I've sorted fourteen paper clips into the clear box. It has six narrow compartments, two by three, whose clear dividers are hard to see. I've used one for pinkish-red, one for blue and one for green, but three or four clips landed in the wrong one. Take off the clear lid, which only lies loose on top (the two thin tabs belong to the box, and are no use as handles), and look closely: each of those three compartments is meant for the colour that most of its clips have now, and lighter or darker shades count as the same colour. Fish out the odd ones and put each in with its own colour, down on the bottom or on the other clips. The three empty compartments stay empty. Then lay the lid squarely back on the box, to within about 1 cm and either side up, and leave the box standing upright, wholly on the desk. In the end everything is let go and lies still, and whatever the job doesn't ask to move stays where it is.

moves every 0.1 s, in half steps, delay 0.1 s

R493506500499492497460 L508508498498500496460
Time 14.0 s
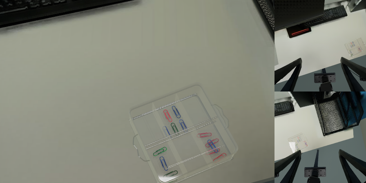C562 R567602324502588548600498500098 L432603325501589546600500497098

R487514501498484496460 L518514498497500491460
R476522503496470492467 L528522494494500484460
R464526507495458489485 L538524494494500479474
R458528508496450488493 L552528494493502474486
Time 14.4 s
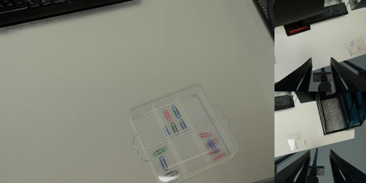C562 R565605324500590544599495510044 L433607324504591542600496498035

R457530510496448488500 L560528492494502469500
R457530510496446488500 L565526493495502468500
R455532511496446488500 L566526491496502466500
R455534511495446489500 L568526492496502466500
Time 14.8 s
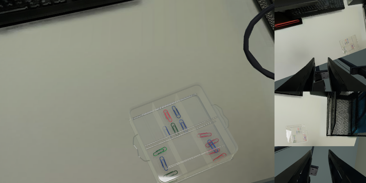C562 R560611324495592540593490536044 L441614323516592535599484499033

R455534511495446489500 L569526491494502465500
R456532512495446489500 L569524491496500463500
R455532511495446489500 L567524489494500462500
R456534509495446489500 L568522488494500462500
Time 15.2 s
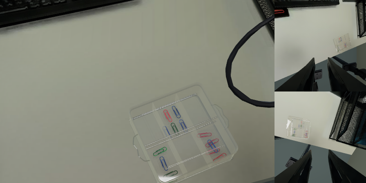C562 R554617325491594533579486559044 L449621321529591531595469501033

R456534509495446489500 L570524489493502464500
R457534507495446489500 L571522487493502464500
R458534508495446489500 L569522486491502463500
R458536508495446489500 L568522485491500463500
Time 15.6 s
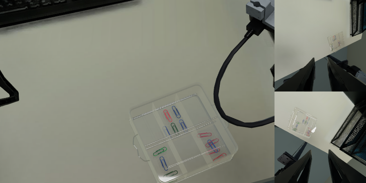C562 R548623326489596526560486579044 L457627320542587526590456503033

R458536508495446489500 L567522487491500463500
R458536508494446487500 L568520485491500463500
R461536508494448487500 L568520485489502462500
R463536509494448487500 L569518483489502462500
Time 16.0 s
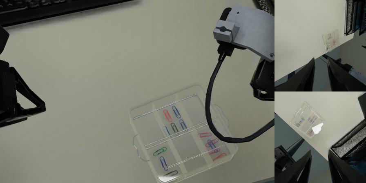C562 R541628327488598518535487593044 L465634319554581522582443507033

R464536507494448487500 L567518482489502462500
R464536507494448487500 L568520481488502461500
R463536509494448487500 L567520479488502461500
R463536509496448488500 L567518479485502461500
